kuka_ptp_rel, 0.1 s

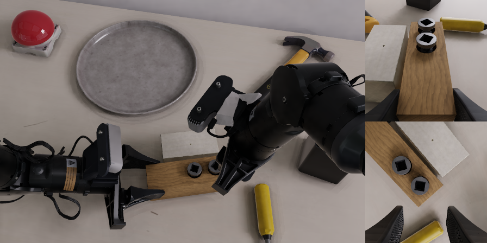R joints 21 109 -79 11 56 -44, 344 -86 115, 9 22 -97, 91 -41 -1, 43. L joints -19 122 -39 60 -55 -15, 312 41 43, 30 -83 -48, -94 -35 1, 48. Camera 92 -52 632, 50 9 -86, 19 -98 0

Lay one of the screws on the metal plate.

R: PTP_REL {A1 -0.10, A2 0.33, A3 -0.18, A4 0.42, A5 -0.01, A6 -1.34}
R: GRIP(44.1)
L: GRIP(5.0)
